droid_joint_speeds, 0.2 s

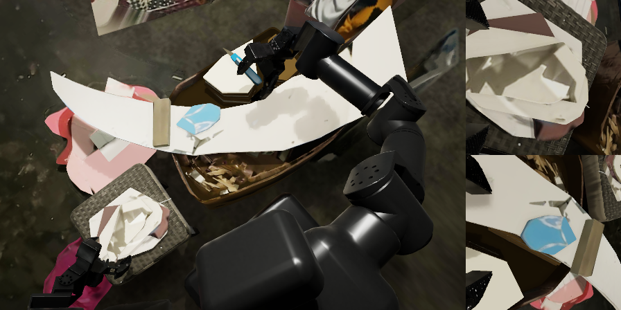R joints -21 -50 20 -80 -2 12 73, 466 -327 121, 15 58 -80, 97 -26 -1, 66. L joints -10 72 -41 -103 25 21 -38, 350 307 47, 18 -46 -87, -93 -37 0, 79. Camera 151 -6 1142, 16 -14 -98, -65 -76 0

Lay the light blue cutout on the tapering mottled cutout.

[-0.27, 0.38, 0.31, -0.23, 0.29, 0.56, -0.12, 0.00, 0.28, 0.55, 0.23, -0.29, 0.72, -0.26, 0.38, 0.00]
